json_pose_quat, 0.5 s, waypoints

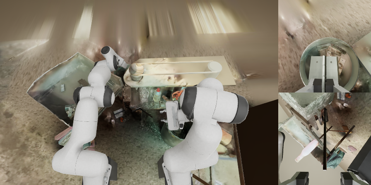R 297 -185 132, 13 94 -31, -73 -12 -67, 40. L 825 133 74, 32 -22 -92, -56 -83 0, 5. Camera -95 -15 1143, 50 -2 -86, -4 -100 0
{"right": {"position": [0.297, -0.185, 0.132], "rotation": [0.557, -0.723, 0.363, 0.188], "gripper": 0.040}, "left": {"position": [0.825, 0.133, 0.074], "rotation": [0.059, 0.937, -0.288, 0.187], "gripper": 0.005}}

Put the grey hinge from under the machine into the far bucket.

{"right": {"position": [0.296, -0.184, 0.133], "rotation": [0.558, -0.726, 0.358, 0.184], "gripper": 0.042}, "left": {"position": [0.831, 0.129, 0.065], "rotation": [0.056, 0.936, -0.297, 0.180], "gripper": 0.000}}
